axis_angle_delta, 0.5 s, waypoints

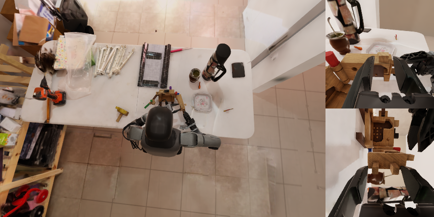R 190 -144 65, 81 58 3, -4 1 100, 55. L 211 -90 133, 39 -91 -14, -92 -38 -5, 32. Camera -8 -13 1044, 21 3 -98, 12 -99 -1

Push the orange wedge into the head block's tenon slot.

right position: -0.2 -4.3 0.9; rotation: -0.08 -0.29 -0.95 6.1; gripper: 3.4
left position: 0.0 0.0 0.0; rotation: 0.31 -0.93 -0.17 0.1; gripper: 3.3
